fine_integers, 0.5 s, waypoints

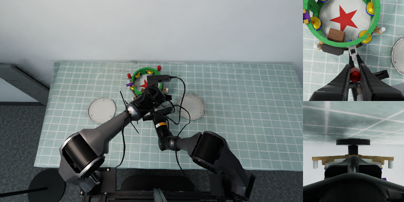R 358 51 54, 91 30 -27, -31 95 0, 8. L 337 49 162, 37 2 -93, 5 -100 0, 15. Camera 36 50 851, 39 1 -92, 2 -100 0
35791,5093,5431,-2929,18279,2204,844,33701,4880,16219,-30765,-740,-5849,1481

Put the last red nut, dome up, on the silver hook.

35762,5050,5768,-2935,18262,2230,0,33704,4883,16213,-30758,-739,-5838,0
